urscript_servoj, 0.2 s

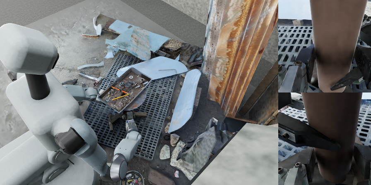R joints -50 73 -12 54 14 19 -28, 468 52 73, 49 80 -34, 85 -53 -1, 48. L joints 56 -64 4 -58 -20 -25 38, 467 43 111, 51 -82 -26, -85 -53 1, 48. Camera -64 -626 1466, 41 43 -80, 74 -67 2
servoj([-0.8799, 1.2747, -0.2113, 0.9470, 0.2409, 0.3286, -0.4891]) # right
rq_move(134) # right
servoj([0.9691, -1.1164, 0.0642, -1.0167, -0.3567, -0.4350, 0.6560]) # left
rq_move(135) # left

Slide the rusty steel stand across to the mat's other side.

servoj([-0.8771, 1.2948, -0.2217, 0.9525, 0.2373, 0.3664, -0.4930]) # right
rq_move(246) # right
servoj([0.9811, -1.1018, 0.0486, -1.0338, -0.3693, -0.4522, 0.6513]) # left
rq_move(244) # left
